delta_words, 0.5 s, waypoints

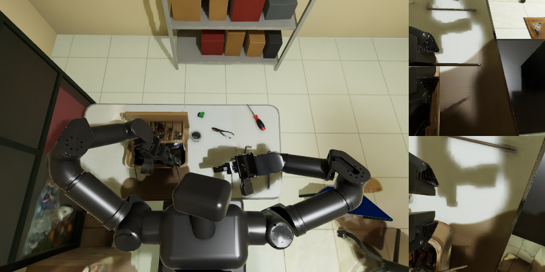R 85 1057 176, -46 88 8, -86 -42 -29, 24. L -139 1069 198, 44 86 -25, -88 47 4, 5. Camera 1223, 1 95 32, 100 -1 0

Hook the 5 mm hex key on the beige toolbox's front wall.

R right 59 down 61 near 14 tipnear 6 cw 11 tipright 18 open 2 L left 133 down 41 near 28 tipaway 6 ccw 4 tipleft 21 close 5
